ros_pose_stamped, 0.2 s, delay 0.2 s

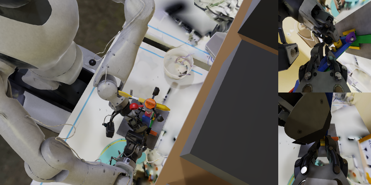R 454 -114 92, -2 93 -37, 100 2 -1, 14. L 452 -111 145, 74 -29 -60, -41 51 -76, 1. Camera 508 -254 1199, -13 26 -96, 90 44 0
right_pose: {position: {x: 0.4539, y: -0.1139, z: 0.0921}, orientation: {x: -0.582, y: -0.590, z: -0.390, w: 0.402}}
right_gripper: {position: 0.0141}
left_pose: {position: {x: 0.4518, y: -0.1106, z: 0.1451}, orientation: {x: -0.375, y: 0.812, z: -0.322, w: 0.310}}
left_gripper: {position: 0.0006}

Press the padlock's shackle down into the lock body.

right_gripper: {position: 0.0000}
left_pose: {position: {x: 0.4498, y: -0.1098, z: 0.1368}, orientation: {x: -0.372, y: 0.815, z: -0.321, w: 0.306}}
left_gripper: {position: 0.0020}
